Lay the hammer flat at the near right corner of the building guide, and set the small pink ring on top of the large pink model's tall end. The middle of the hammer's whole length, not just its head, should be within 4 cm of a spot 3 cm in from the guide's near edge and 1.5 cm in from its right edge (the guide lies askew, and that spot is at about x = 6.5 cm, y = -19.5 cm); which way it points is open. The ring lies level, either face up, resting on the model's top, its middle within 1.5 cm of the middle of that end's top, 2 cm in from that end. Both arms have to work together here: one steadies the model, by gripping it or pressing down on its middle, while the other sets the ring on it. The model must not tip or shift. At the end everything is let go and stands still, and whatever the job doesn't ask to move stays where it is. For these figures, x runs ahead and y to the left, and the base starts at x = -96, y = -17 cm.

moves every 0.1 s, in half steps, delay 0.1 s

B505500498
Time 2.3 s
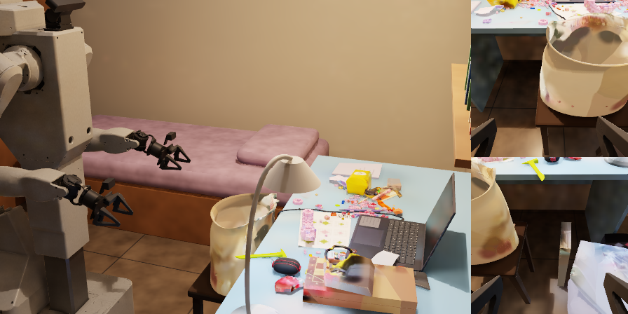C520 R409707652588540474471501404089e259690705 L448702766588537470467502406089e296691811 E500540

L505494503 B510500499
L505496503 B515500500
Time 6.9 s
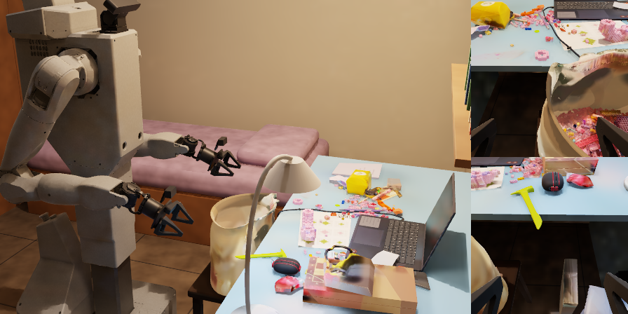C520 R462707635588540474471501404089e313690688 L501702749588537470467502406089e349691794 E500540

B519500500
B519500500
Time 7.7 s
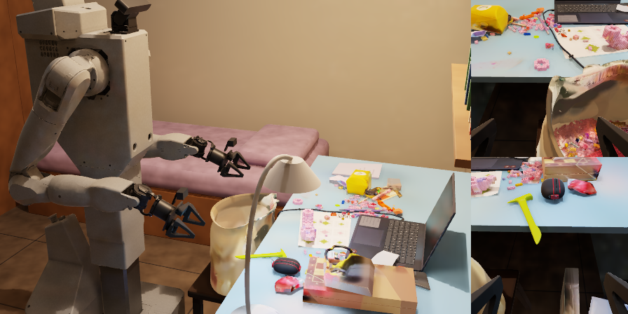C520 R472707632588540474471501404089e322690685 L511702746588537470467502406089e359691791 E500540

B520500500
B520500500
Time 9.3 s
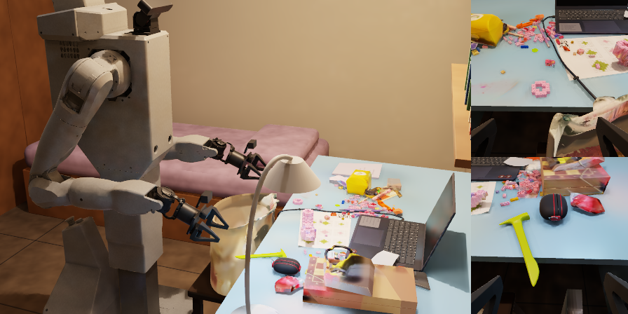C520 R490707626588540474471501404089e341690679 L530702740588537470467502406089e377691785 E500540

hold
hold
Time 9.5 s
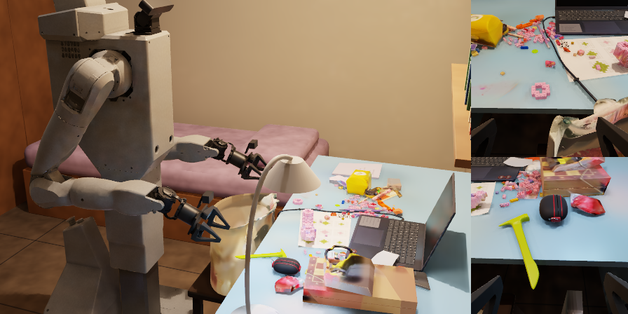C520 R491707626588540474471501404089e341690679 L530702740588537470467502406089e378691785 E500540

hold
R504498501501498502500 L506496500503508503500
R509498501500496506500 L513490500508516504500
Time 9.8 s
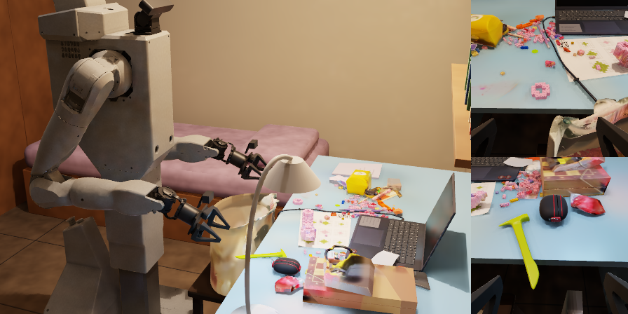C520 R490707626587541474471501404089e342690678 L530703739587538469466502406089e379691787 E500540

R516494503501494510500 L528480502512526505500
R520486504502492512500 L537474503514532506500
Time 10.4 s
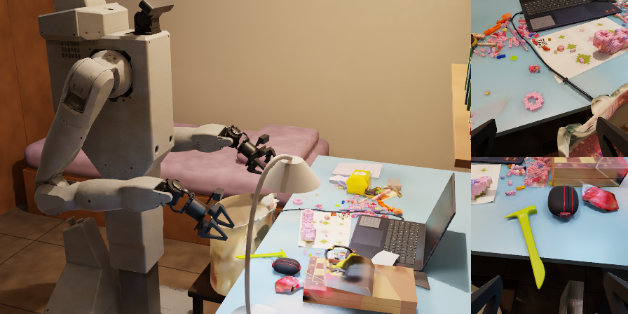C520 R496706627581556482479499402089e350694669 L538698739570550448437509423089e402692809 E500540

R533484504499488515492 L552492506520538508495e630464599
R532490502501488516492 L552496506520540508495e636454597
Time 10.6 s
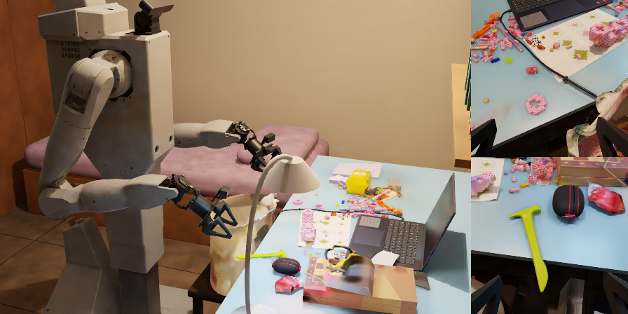C520 R499704628579560485483498401086e354696665 L543697739563553444429511431088e412689816 E500540

R527498500502490518487 L552504504520544510491e641444592
R521496500501494508491 L541500510514530506494e600456564
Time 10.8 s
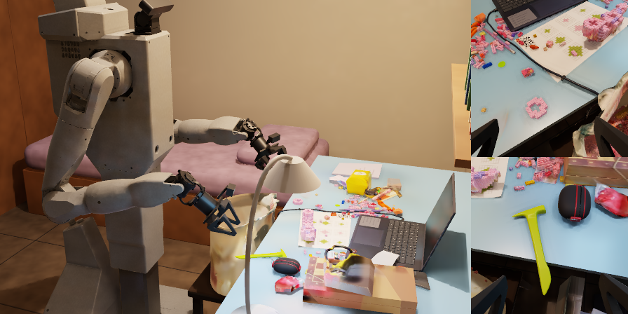C520 R502703629577563488486499401077e357696658 L545698739554558439421512440082e422686823 E500540

R518504498499492515500e512448267 L545502511516530505500e605450559
R522514495497488524492e533432248 L545506509517532507495
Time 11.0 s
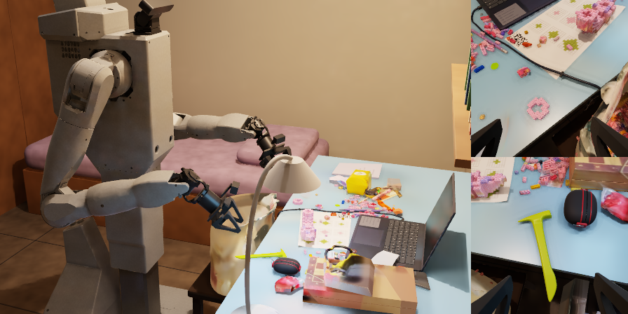C520 R503703630576565490487500401072e358695648 L549699739546563437414512450079e432681829 E500540

R530518497498486528492e558416236 L544510507517534507495
R531522492498484532487e579402233 L545512511516534505492
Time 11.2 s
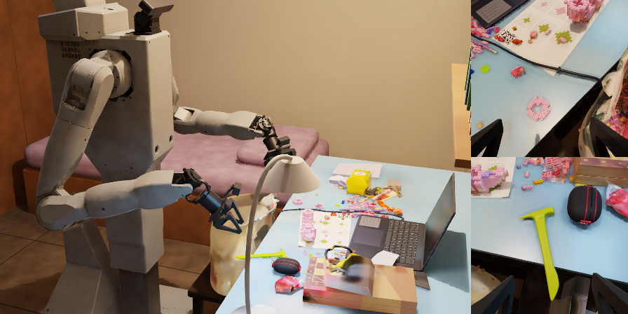C520 R505703631574567493490500401063e359693637 L551702739535568435408511462075e442676833 E500540

R529532486497484537492e592390242 L544516511516534505494
R526542481496482541488e599382256 L539522511516534505492
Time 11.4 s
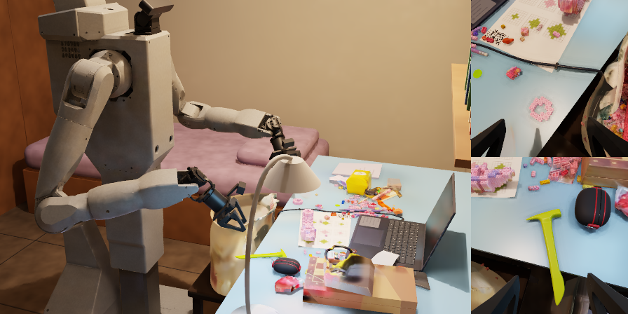C520 R507704633572569496493501400054e363690626 L554704739524572435404509475069e451672834 E500540

R521546474495482544492e607376275 L537526509516534505495
R517548467495484544488e605376296 L532528509516534505492
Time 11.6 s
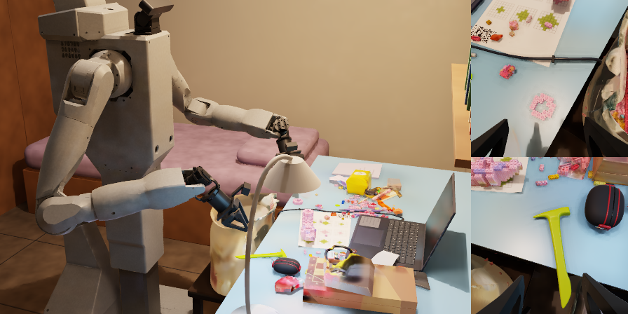C520 R509706635568574500498502400046e368685615 L556708739514576437401508487065e458669834 E500540

R513546460494486540493e601380323 L528526508514532506494
R509538455492490534500e584392356 L523514507509522503500
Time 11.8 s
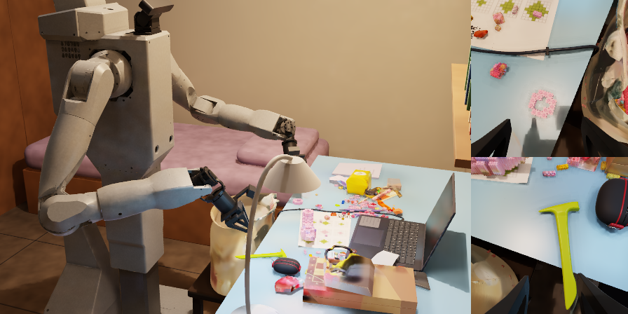C520 R510709636562579503502502400039e373680605 L557712739504580440400505500060e464667833 E500540

R506530454492492528500e570406385 L521506506509516501500
R507522458494494521500e557422410 L511510503507516502500
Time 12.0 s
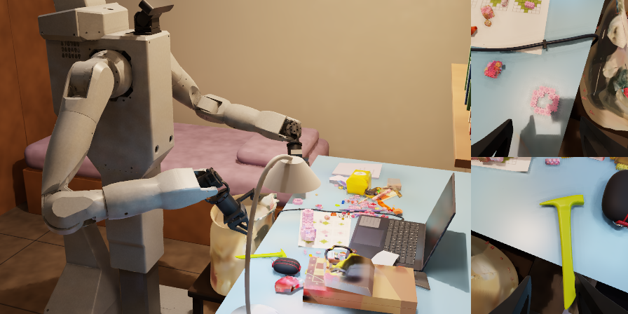C520 R510712635556583504506502400039e378674596 L559712740501581442400504505060e468665831 E500540

R509512463494498514500e546436433 L506516500508514504500
R510502472494498508500e535452453 L509512501505512503500
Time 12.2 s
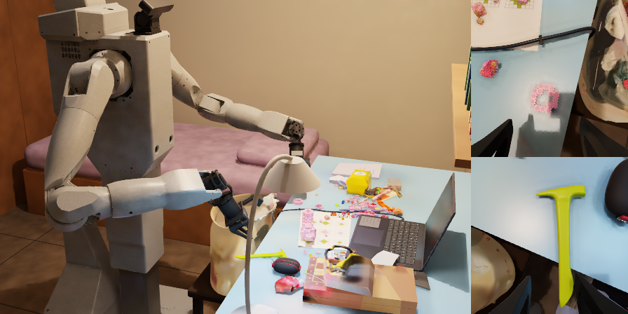C520 R510715633550586504507501400038e382668590 L559715741496583444401502511060e471664830 E500540

R511494482 L508506498503510501500
R509496489501500502500 L506508498504510501500
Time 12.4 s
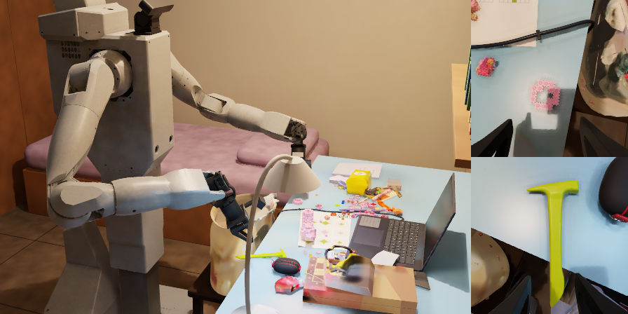C520 R512713630550587502507498400038e385665587 L560715741494583445401502514060e472664829 E500540

R503506497502498506500e520472477 L502514499505512503500
R501508504e524466471 L504512499505512503500
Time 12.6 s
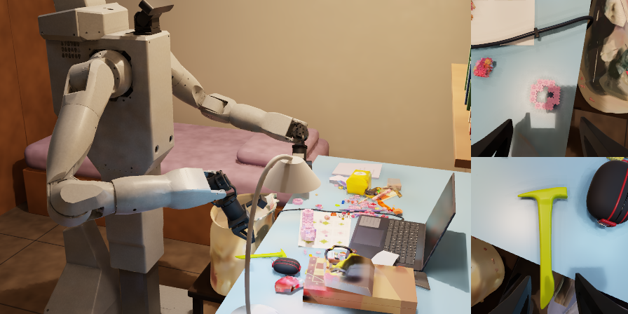C520 R511716631547588504508500400038e386663585 L560717741490585447402500519060e474664828 E500540

R507496496 L506504498
R514484479 L503498497
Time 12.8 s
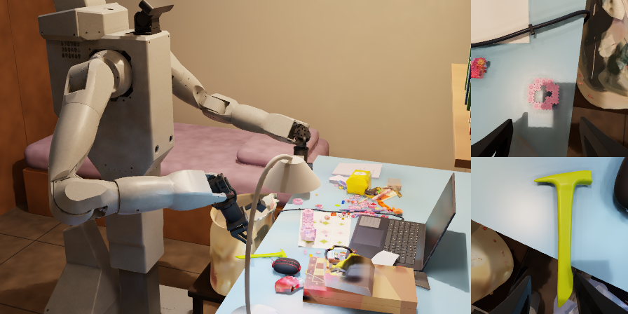C520 R511717633546589506509502400038e388661584 L560718741489585449402500521060e475664827 E500540

R507492489
hold
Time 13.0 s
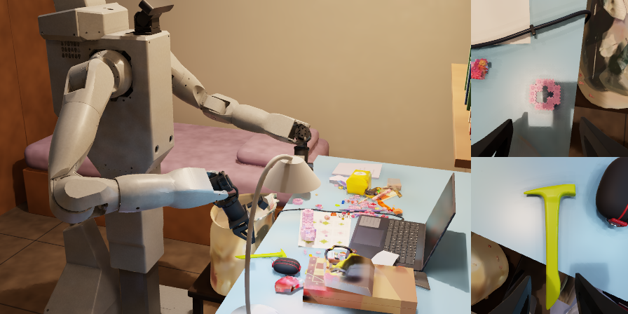C520 R512714630548588504508500400038e388660583 L561718740489585449402500521060e475664827 E500540

hold
hold
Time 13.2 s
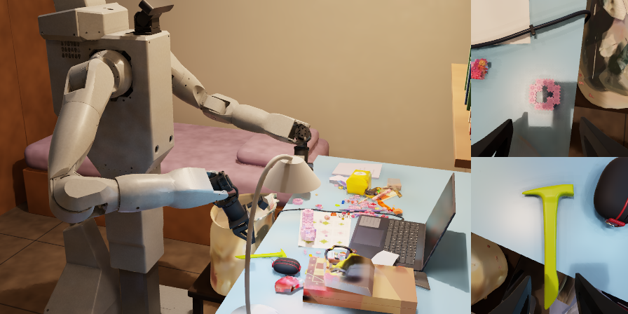C520 R512715630547588504508500400038e388660583 L560718740489585449402500521060e475664827 E500540

hold
hold
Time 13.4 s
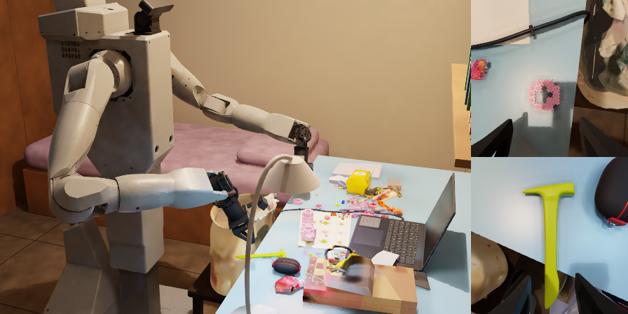C520 R512715630547588504508500400039e388660583 L560718740488585449402500521060e475664826 E500540

hold
R503524501 L499520492
R506542504 L500536485
R502540506e518488490 L500534485
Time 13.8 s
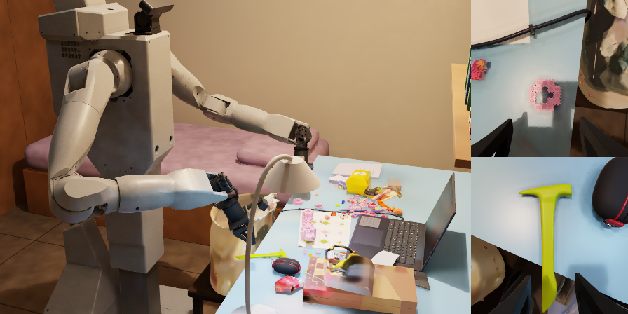C520 R512719629548588502508499400038e388660583 L561720740489585449402500522060e475665825 E500540

R503530510e520480485 L497528484
R510516499 L500524487
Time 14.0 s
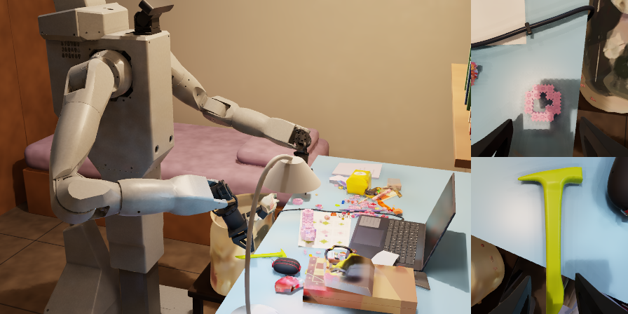C520 R510725635545589506510502401038e390660583 L559724738487585449403499522060e475666823 E500540

R520506483 L501522489
R507516489 L499518490
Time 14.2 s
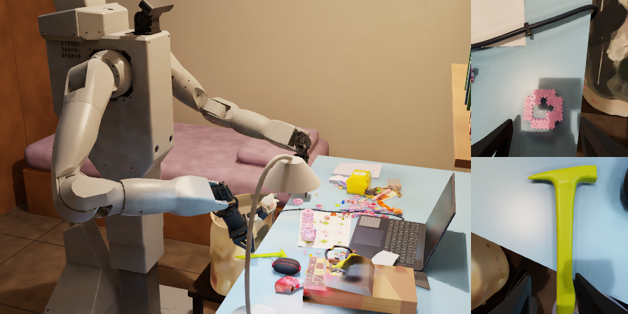C520 R513724631548588504508500400038e391659582 L560725737488585449402499522060e475667822 E500540

R499518503e515482489 L499514492
R497518503e516478484 L498514494
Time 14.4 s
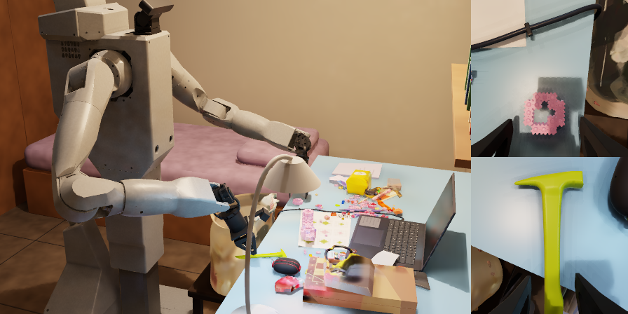C520 R512727632547588504509500400038e392659582 L560727736488585449402499522060e475668822 E500540

R506506498 L500514494
R518496484 L500514494
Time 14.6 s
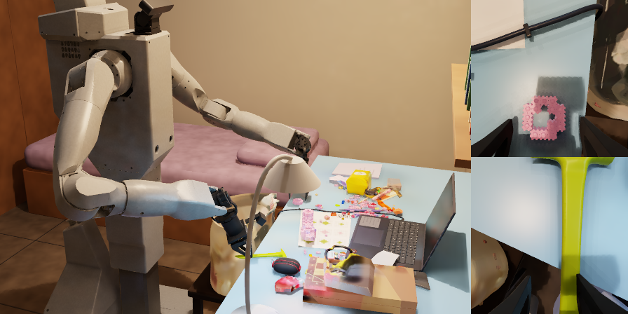C520 R512729633546588505509501400039e393657581 L560728735488585449402500522060e475668821 E500540

R508506493 L499514492
R500510500e512488492 L498510494
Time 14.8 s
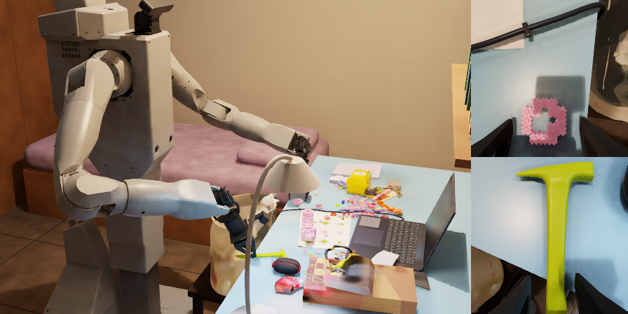C520 R514728631548588504508500400039e393657581 L560729734488585449402499522060e475669820 E500540

R499508503e510486491 L501504497
L500504500
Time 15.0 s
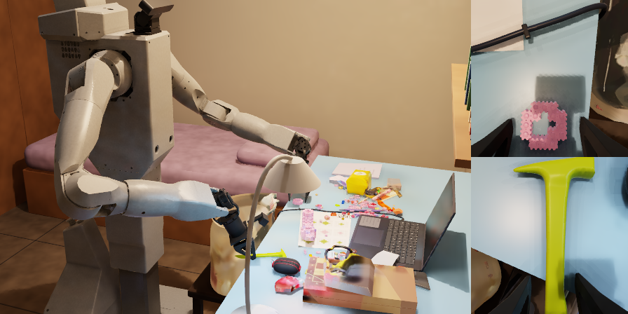C520 R513730632548588504509499400039e394656580 L560729734488585449402500522059e475669820 E500540

L500504500
L500504500
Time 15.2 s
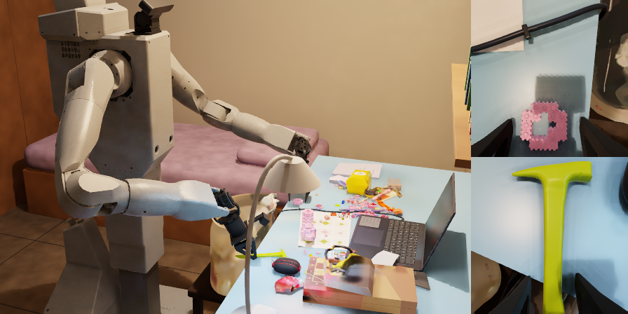C520 R514729631548587503508499400039e395655580 L560729734488585449402500522059e475669820 E500540

L500504500
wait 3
R498500501500498500495 L500504500500498500495
R500500500500498500495 L500504500500498500495
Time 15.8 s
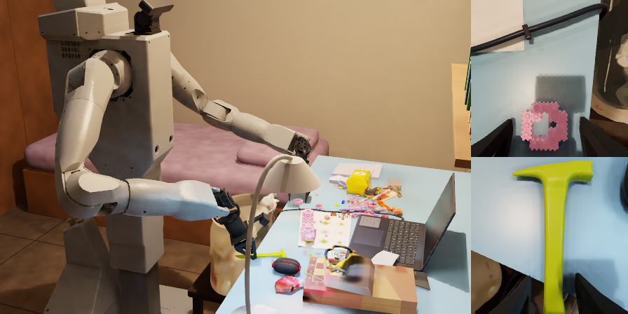C520 R514729632548588504509500400037e395655580 L560729734489585449402500521057e475669820 E500540

R499502498498500501490 L498500501500500500490
R500502500500500500490 L498498501500500500490
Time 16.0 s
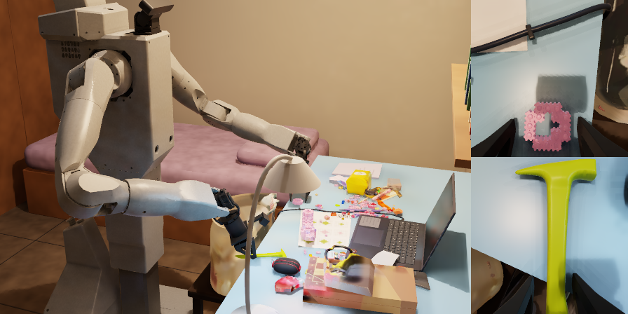C520 R513730632548588505509500400030e395655580 L560729734490585448402501521052e475669820 E500540

R500500500500500500490 L498498501501500502490
R499500498500500500490 L498498501501500502490
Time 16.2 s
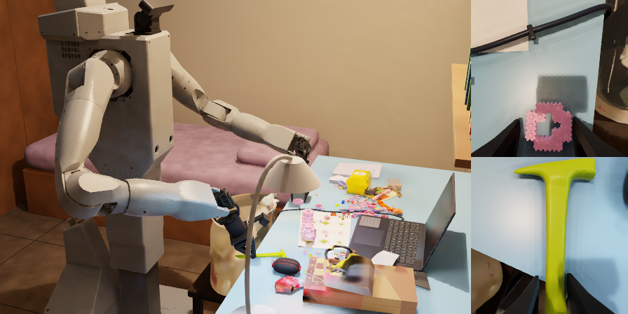C520 R513730632548588504509500400022e395655580 L560729734489585448402501521044e475669820 E500540

R500500500500500500490 L500498500500500500490
R500500500500500500492 L500500500500500500490
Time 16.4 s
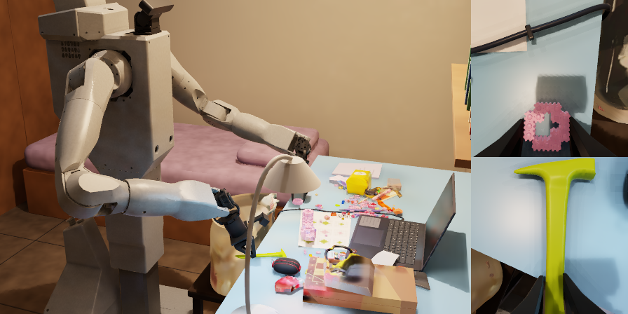C520 R513730632548588504509500400013e395655580 L560729734489585448402500521036e475669820 E500540

R500500500500500500494 L500500500500500500490
R500500500500500500495 L500500500500500500490
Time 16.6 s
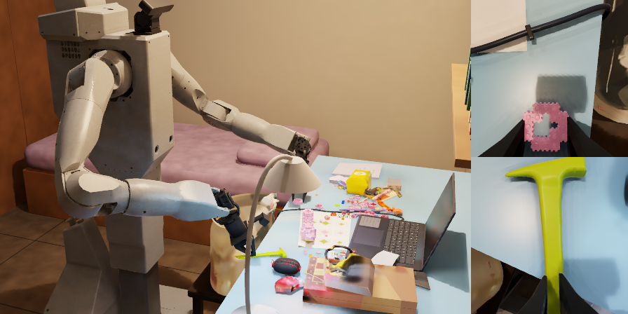C520 R513730632548588505509501400010e395655580 L560729734489585448402500521035e475669820 E500540

R500500500500500500495 L500500500500500500495
R500500500500500500495 L500500500500500500495
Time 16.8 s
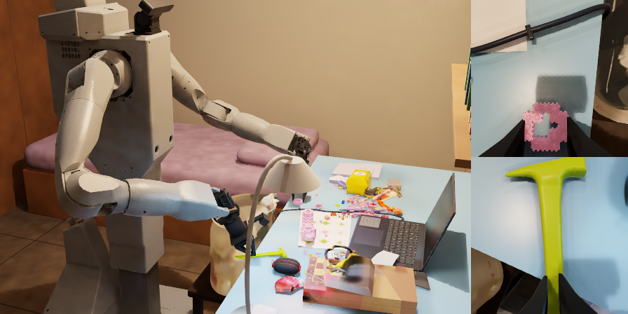C520 R513730632548588505509501400009e395655580 L560729734489585448402500521035e475669820 E500540

R500476500500500500505 L502492506500500500495
R500450500 L504482511500500500505
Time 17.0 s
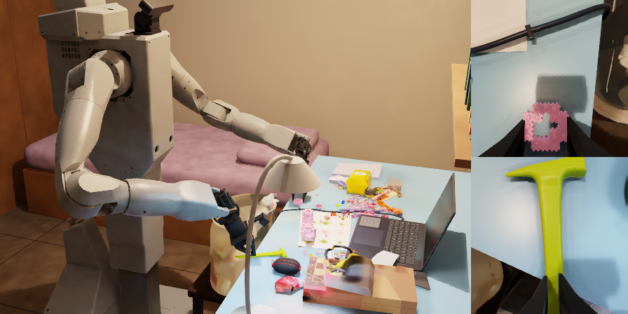C520 R513729632547588504509500400009e394655579 L560729734489585449402500521035e475669820 E500540

R512432505500494500500 L504472520
R527422504499488498500 L506464525
